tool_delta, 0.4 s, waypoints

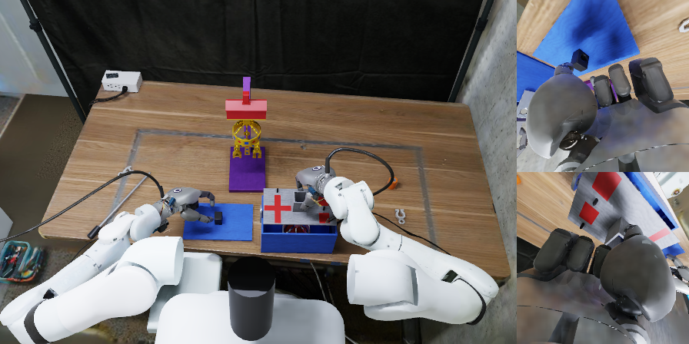R 137 1089 701, -25 97 0, -1 0 -100, 37, tips 9 -137 239, 13 -188 243, 17 -136 140, 37 -141 133, 51 -143 120. L -138 1228 742, 53 85 -1, 1 0 100, 43, tips -40 138 239, -38 189 240, -8 145 143, 13 145 141, 30 153 122. Camera 1292, 1 81 59, 100 -1 0

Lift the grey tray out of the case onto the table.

R509473485502500504463i500500500 L474513468496497496492t502503499i501497500
